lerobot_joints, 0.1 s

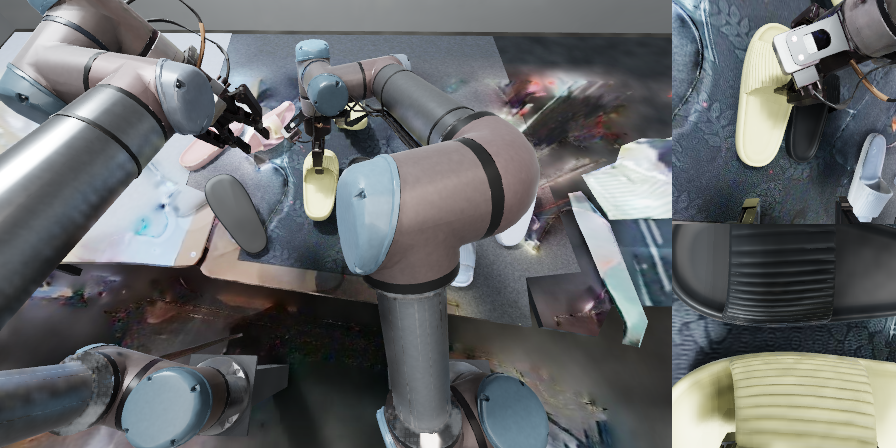R joints 107 -49 68 -95 -86 -73, 606 64 85, -26 0 -97, -97 0 26, 71. L joints 78 -95 104 -107 -122 155, 472 175 333, 0 -54 -84, 19 -83 53, 50. Camera 78 3 764, 44 1 -90, 2 -100 0
{"right_j1.pos": 107.1, "right_j2.pos": -48.7, "right_j3.pos": 68.2, "right_j4.pos": -94.9, "right_j5.pos": -86.1, "right_j6.pos": -72.7, "right_grip.pos": 81, "left_j1.pos": 78.3, "left_j2.pos": -94.6, "left_j3.pos": 103.6, "left_j4.pos": -107.3, "left_j5.pos": -121.7, "left_j6.pos": 155.0, "left_grip.pos": 57}

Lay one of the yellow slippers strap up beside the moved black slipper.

{"right_j1.pos": 107.1, "right_j2.pos": -48.7, "right_j3.pos": 68.2, "right_j4.pos": -94.9, "right_j5.pos": -86.1, "right_j6.pos": -72.7, "right_grip.pos": 36, "left_j1.pos": 74.7, "left_j2.pos": -95.5, "left_j3.pos": 109.2, "left_j4.pos": -111.5, "left_j5.pos": -115.7, "left_j6.pos": 148.5, "left_grip.pos": 57}
